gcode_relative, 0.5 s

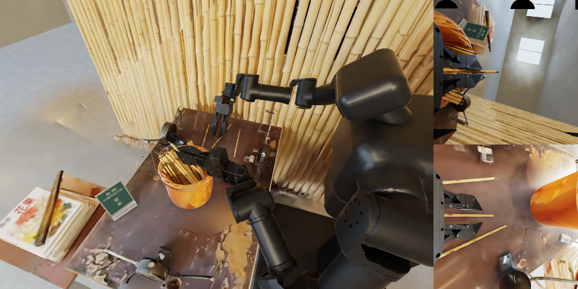R 514 -314 53, 9 50 -86, 98 -19 -1, 28. L 544 23 254, 99 -12 -9, -10 -97 21, 9. Camera 251 476 840, 22 -66 -72, -95 -32 0

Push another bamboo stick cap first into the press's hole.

T1 G91 G1 X0.0 Y0.0 Z0.0 A0.0 B0.0 C0.0 S28.3
T2 G91 G1 X-1.5 Y1.0 Z-16.0 A0.1 B0.7 C1.0 S0.0
